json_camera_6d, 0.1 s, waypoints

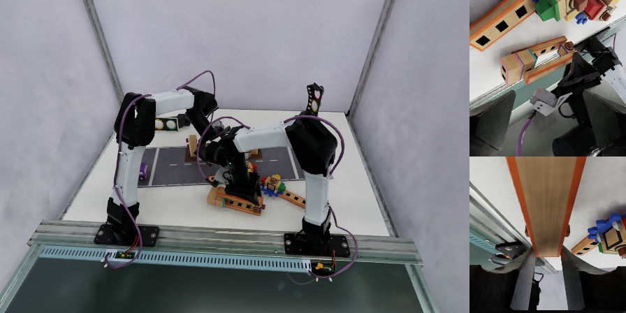R 71 144 935, 19 75 63, 31 -66 68, 31. L -55 1 1000, 54 80 27, 82 -45 -35, 87. Camera 819, -1 -73 -69
{"right": {"position": [0.071, 0.144, 0.935], "rotation": [-0.930, -0.065, 0.363, 0.313, -0.659, 0.684], "gripper": 0.031}, "left": {"position": [-0.055, 0.001, 1.000], "rotation": [0.158, -0.409, 0.899, 0.824, -0.448, -0.348], "gripper": 0.087}}

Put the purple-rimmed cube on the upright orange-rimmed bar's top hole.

{"right": {"position": [0.069, 0.143, 0.934], "rotation": [-0.930, -0.073, 0.359, 0.316, -0.656, 0.686], "gripper": 0.044}, "left": {"position": [-0.055, 0.001, 1.000], "rotation": [0.159, -0.410, 0.898, 0.822, -0.449, -0.350], "gripper": 0.088}}
